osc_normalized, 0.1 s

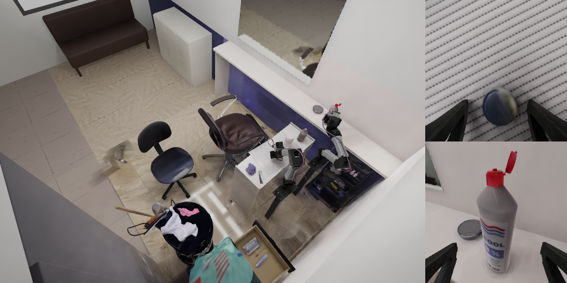R 162 -434 613, 43 -89 -15, -90 -43 -1, 88. L 287 59 291, 39 -24 -89, -52 -86 0, 61. Camera -263 1209 2139, 45 -35 -82, -61 -79 0

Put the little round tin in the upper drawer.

[0.000, 0.000, 0.000, 0.000, 0.000, 0.000, -0.99, -0.001, -0.002, 0.003, 0.000, 0.000, 0.000, -0.34]
